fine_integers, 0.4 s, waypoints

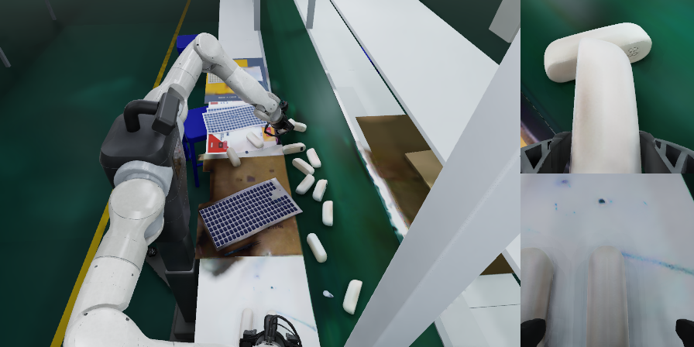R 293 -380 70, 10 60 -80, 99 -17 0, 82. L 445 524 63, 41 44 -80, 74 -68 0, 39. Camera 245 -683 995, 5 70 -71, 100 -7 0
29325,-37967,6996,-20186,-17045,-6774,8227,44493,52399,6327,-25265,-11116,-8527,3863

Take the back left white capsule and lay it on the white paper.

29312,-37979,6980,-20194,-17037,-6768,8240,45194,53220,8292,-26239,-9543,-9824,2273
